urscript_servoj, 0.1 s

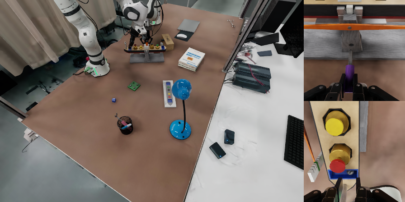R joints 44 -14 8 -152 11 115 15, 155 -270 151, -35 -21 -91, 51 -86 0, 27. L joints -30 35 -38 -123 128 157 -119, 208 -71 48, 33 -55 -77, -86 -52 0, 16. Camera 856 -1152 849, -28 52 -81, 88 47 -1
servoj([0.7603, -0.2440, 0.1365, -2.6507, 0.1897, 2.0110, 0.2536]) # right
rq_move(176) # right
servoj([-0.5320, 0.6100, -0.6625, -2.1493, 2.2270, 2.7378, -2.0807]) # left
rq_move(208) # left

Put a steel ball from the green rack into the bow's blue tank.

servoj([0.7571, -0.3195, 0.1328, -2.6143, 0.1858, 1.8958, 0.2620]) # right
rq_move(178) # right
rq_move(255) # left
